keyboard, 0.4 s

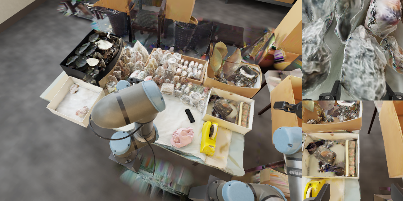R 597 633 322, 19 88 44, 93 -2 -37, 87. L -96 1019 643, 22 90 38, 97 -16 -18, 59. Camera 1067, 0 86 51, 100 0 0

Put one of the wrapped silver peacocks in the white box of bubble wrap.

L> a7 r53 s14 x40
